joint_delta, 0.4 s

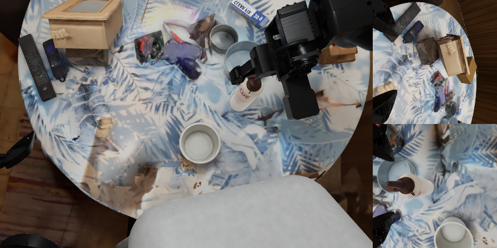R joints -94 -40 96 -99 16 -48 76, 414 -113 232, 8 2 -100, -31 95 -1, 88. L joints 33 9 60 -141 2 46 -77, 270 438 240, 74 -33 -58, -41 -91 0, 92. Camera 169 40 896, 18 1 -98, 6 -100 0

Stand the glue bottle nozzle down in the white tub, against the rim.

R536411454380673494383501
